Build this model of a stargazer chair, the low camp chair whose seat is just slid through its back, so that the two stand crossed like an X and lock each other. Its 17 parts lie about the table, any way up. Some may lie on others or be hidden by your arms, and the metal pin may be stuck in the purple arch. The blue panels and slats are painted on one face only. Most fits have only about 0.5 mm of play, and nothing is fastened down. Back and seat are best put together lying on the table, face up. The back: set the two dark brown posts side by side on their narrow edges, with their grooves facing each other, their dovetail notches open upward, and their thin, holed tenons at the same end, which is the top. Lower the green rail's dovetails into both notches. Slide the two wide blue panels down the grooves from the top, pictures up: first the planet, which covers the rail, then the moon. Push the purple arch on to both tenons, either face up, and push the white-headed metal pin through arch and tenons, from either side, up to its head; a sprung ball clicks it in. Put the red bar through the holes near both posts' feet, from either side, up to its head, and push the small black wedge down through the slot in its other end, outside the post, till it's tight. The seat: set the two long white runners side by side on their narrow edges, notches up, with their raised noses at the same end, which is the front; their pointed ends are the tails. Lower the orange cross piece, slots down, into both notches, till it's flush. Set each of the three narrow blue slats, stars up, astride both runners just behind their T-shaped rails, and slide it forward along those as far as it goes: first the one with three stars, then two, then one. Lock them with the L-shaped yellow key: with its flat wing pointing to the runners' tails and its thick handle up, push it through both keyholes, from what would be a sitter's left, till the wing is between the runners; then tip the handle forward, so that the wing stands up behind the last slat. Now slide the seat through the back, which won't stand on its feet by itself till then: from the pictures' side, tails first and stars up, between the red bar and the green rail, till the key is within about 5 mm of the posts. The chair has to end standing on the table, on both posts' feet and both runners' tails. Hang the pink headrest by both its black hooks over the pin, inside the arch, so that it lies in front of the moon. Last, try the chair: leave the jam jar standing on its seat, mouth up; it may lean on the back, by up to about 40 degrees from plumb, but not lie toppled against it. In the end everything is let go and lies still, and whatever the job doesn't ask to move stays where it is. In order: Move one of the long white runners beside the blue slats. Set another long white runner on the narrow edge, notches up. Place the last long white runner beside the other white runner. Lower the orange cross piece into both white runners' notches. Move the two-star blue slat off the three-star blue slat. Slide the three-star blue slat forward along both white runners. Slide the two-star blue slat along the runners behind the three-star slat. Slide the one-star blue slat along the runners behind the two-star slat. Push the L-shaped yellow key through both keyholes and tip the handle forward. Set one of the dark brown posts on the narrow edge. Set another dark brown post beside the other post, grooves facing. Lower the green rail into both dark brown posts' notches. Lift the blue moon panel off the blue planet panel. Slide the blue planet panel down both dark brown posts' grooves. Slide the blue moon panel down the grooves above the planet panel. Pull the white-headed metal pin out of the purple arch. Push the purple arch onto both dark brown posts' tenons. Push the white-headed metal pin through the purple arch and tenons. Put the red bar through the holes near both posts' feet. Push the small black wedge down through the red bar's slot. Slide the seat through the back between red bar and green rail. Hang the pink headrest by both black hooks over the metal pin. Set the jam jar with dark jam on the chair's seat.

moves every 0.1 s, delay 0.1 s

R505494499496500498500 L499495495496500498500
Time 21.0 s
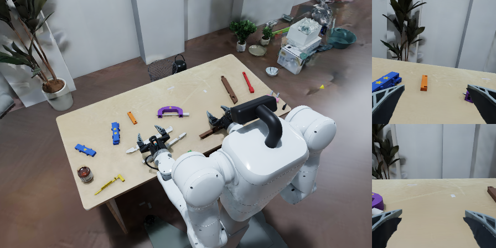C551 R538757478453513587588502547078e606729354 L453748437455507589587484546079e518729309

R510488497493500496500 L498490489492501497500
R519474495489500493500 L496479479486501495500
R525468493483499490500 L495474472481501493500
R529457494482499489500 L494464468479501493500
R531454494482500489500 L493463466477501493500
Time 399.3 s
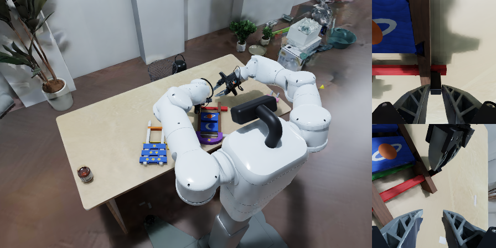C551 R540753504427568496440438551024e616680437 L517763493504586550400502504013e489665398

L501504499
L501504499
L500505499
L500500500
L500500500
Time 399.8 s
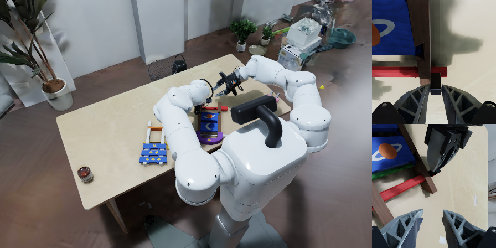C551 R540753504427568496440438551024e616680437 L517764493504586551400502505013e489665398

hold
hold
L500500500500500500514
L500500500500500500509
L500500500500500500506
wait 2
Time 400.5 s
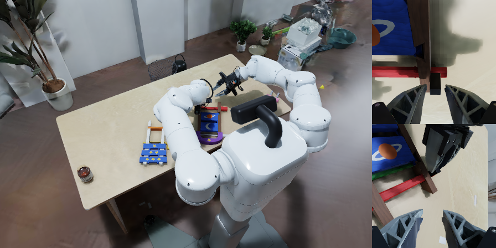C551 R540753504427568496440438551024e619679436 L517764493504586550400502505022e488663398

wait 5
R506496498497504500500 L499495497500501500500
R512492496495507500500 L498489494499503500500
R524485491492514500500 L492480486498506501510
R531479486489520500500 L488474480498509502510
R536476481487523500500 L480480472497513503506
R536475479486525499500 L474489465496517503500
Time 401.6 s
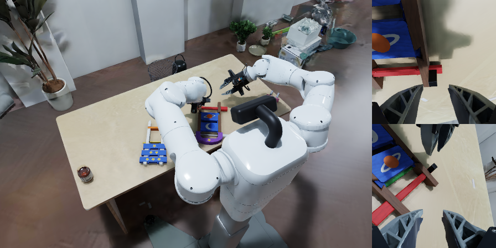C551 R555744499428569509464452580024e637673428 L512755483510588546403500523032e478653393

R533476477485526499500 L469496460496518503500e464481479
R529475477486526500500 L469499460496518503500e465486477
R522478476486526500500 L471500460496518502500
R518481476486526500500 L471500461497518502500
R509485473486525500500 L470500461497518501500
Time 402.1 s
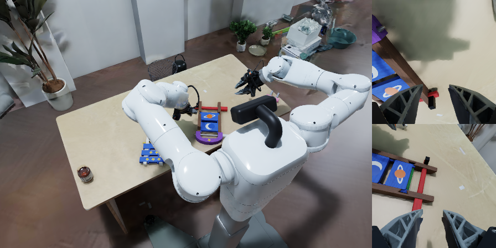C551 R568734487438575524511478597024e653665414 L498755462521592534417498555032e464644383

R503488472486526500500 L470500460497519501500
R490493468486526500500 L469499461498518501500e476493475
R483497466487526499500 L470500461498518500500e476496474
R471503462491525500500 L473500463499517498500
R464508461496525501500 L473500464499517499500
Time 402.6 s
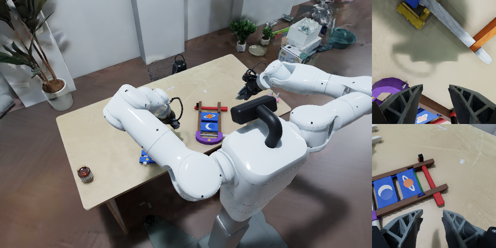C551 R563733475451581534554497584024e655665411 L485755444530592523439500579032e455640373

R456515457498525501500 L474500466500516499500
R452519454499527501500e467535535 L476500469500514499500
R447524452500528500500e449550543 L477501470500514499500
R445526450499528501500e431561545 L479500471500514498500e486504480
R443529450498529501500e414566539 L477500471500513498500e485506479
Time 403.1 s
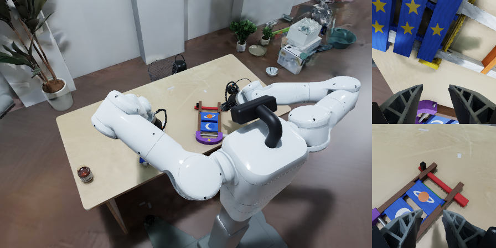C551 R543739461469578554584497553024e637674425 L473755428538592512465502594032e450639365

R444530453498527501500e401544536 L478500472501513497500
R450529463499524501500 L477501470501514497500
R458523479503524500500 L476502469501515497500
R472519499507524498500e388434514 L479506473501512498500
R479519506508523498500e410461494 L483511476501510498500
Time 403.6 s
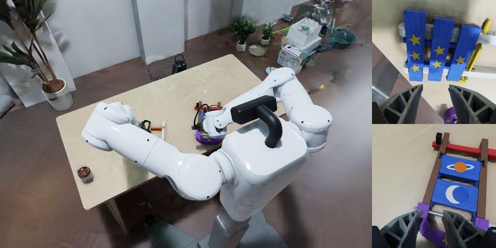C551 R520755441495580559600501508024e593677440 L462756413545589503491501600032e445642357

R487516511507514499500 L489511481501508498500e493513491
R494518508503508500500 L492511486500506498500e494512493
R500512504500505499500 L498505494500503498500
R501505501e494497498 L499503498
R500500500e496494499
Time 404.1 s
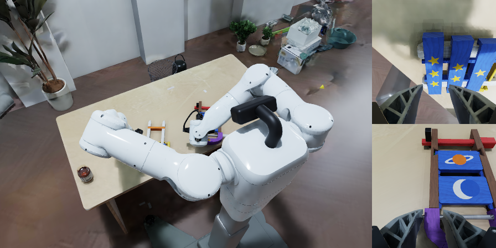C551 R516761444505577563600499492024e573672438 L459759407547588499501500600032e443646355

R499498502
hold
hold
hold
hold
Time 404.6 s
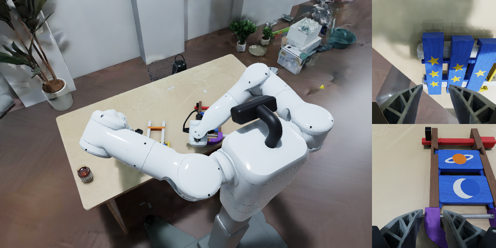C551 R516761445505577564600499493024e572671438 L459759407547588499501500600032e442646355

R500502502 L500503499
R500505502 L501505499
R501507501 L502507499
R502507501e492491498 L502507500
R501507501e490489498 L502508500500501500500
R500502505 L501506500
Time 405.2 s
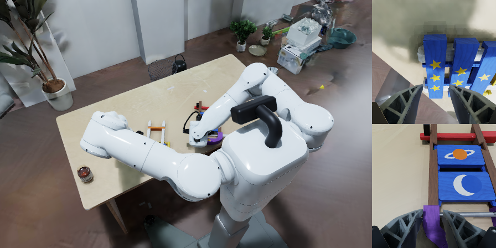C551 R516764446505577564600500493024e570670437 L460763407547588499501500600032e442648356

R501505503 L502506500
R500506502501499500500 L502506501
R501508501e494497498 L503507500
R501506500e494495498 L502505500
R500503503 L502505500
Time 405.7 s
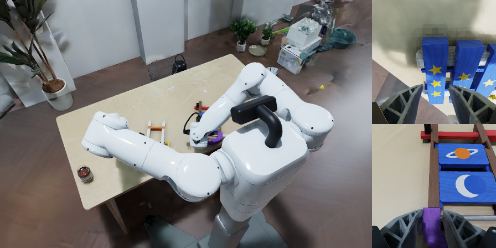C551 R516766446505576564600499493024e569669437 L460766406547588499501500600032e443649357

R500506503 L501506501
R500506501 L501505501
R501506500 L502505501
R500506500e497499499 L502505501
R501505500e497498499 L502504500
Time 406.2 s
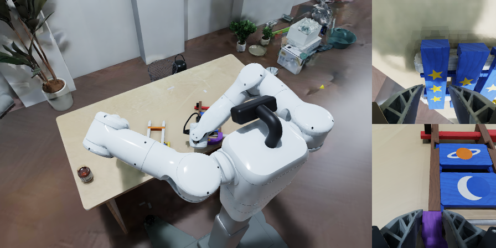C551 R516769447505576564600500493024e568669436 L461768406547588499501500600032e443651358

hold
hold
hold
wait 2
R500500500500500500475 L500500501500501500468
R500500500500500501475 L500500501500501500468
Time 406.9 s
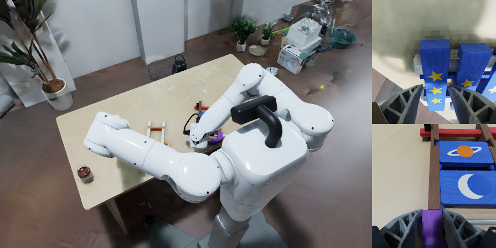C551 R516769447505576565600500493024e567669436 L461769407547588499502500600026e443651358

R500500500500500501476 L500500500500500500474
R500500500500500500476 L500499500500500500474
R500500500500500500476 L500499500500500500474
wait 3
R500490502494500500490
R500480504488500501490
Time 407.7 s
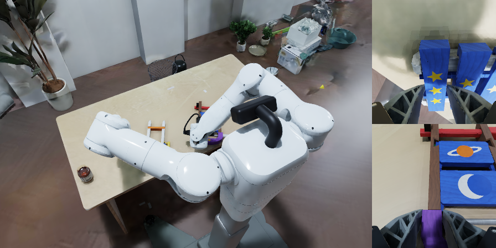C551 R517768447505579562600499494024e570667437 L461768407547588499502500600026e443651358

R498472508487501502490
R498472507487501502490
R498473509487501503490
R498474511487500503490
R498474512487500502490
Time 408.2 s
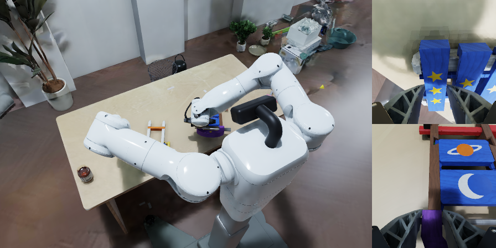C551 R517755451503593537600499494024e585662442 L461768407547588499502500600026e443651358

R498474513487501502490
R499474515487501502490e521507502
R499474517487501502490e519512502
R499477516486502502490
R499477516487502502490
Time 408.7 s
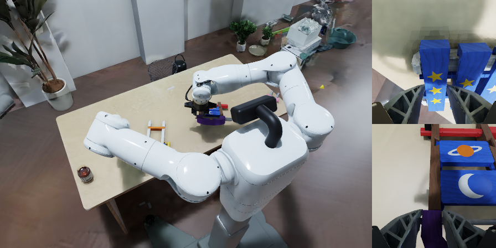C551 R517743457501599515600499494024e594661443 L461768407547588499502500600026e443651358

R499476512495496502490
R499474508502491503490e512502500
R498481504506486504490e514505500
R497490502506484505490
R499494501507482503490
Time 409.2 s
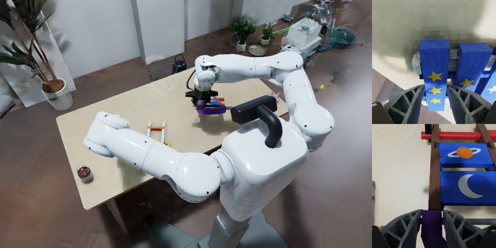C551 R517734461494599516599504513024e599661443 L461768407547588499502500600026e443651358

R499493504508483502490
R499493505508483502490
R500493506509483502490
R500493506509483501490
R499494505509483500490
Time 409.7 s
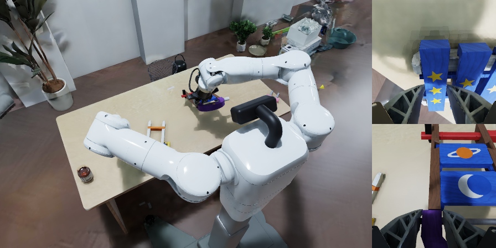C551 R517732464484595527590502544024e605660442 L461768407547588499502500600026e443651358

R499494506509483500490
R500494506509483500490
R500494507510484499490
R500494506510484498490
R499494506510484498490
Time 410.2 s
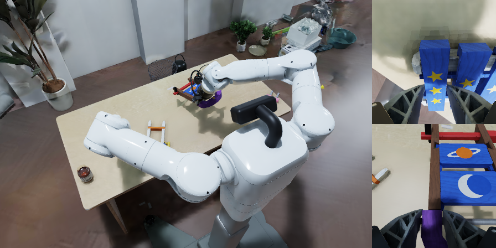C551 R517730467476590537571491570024e609659442 L461768407547588499502500600026e443651358

R499494507510484498490
R500494506510484497490
R500494507510485496490
R499494507510485496490
R499494507511485495490
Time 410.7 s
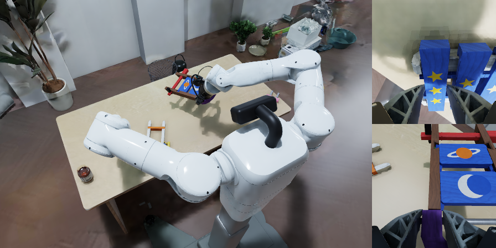C551 R516728470469584544547473584024e612657441 L461768407547588499502500600026e443651358

R500494507511485495490e501485499
R499494507510485494490e500481498
R501493510511486493490
R499493509511485493490
R499494507510485493490e496477498
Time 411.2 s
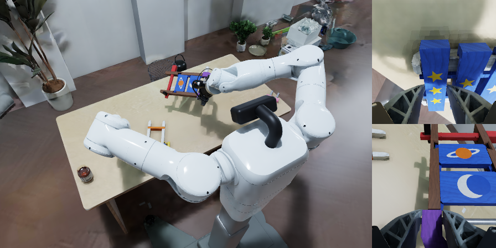C551 R516726474465579550515452586024e612650440 L461768407547588499502500600026e443651358

R499493508510486493490e493471497
R499491510511486492490
R499492509510486491490
R499493508509485491490
R498493510509486491490e487471493
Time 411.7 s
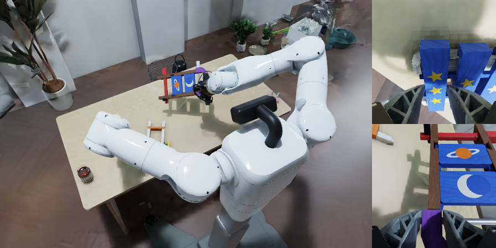C551 R516725477463577553486439578024e609641439 L461768407547588499502500600026e443651358

R499492511509487490490e483469492
R500491511510486489490
R500492511509486490490
R499493510508486490490
R499492511508486489490 L500494500
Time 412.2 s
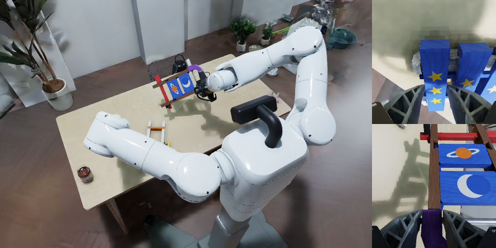C551 R516723480464576554455436562024e603629435 L461768407547588499502500600026e443650358

R499492510508486489490 L500488500
R499492510507488491490 L502476501500499500490
R499493509506490492490 L504467502499497499490
R499493508505491493490 L504463504499497499490
R499494507504491493490 L506464504499497500490
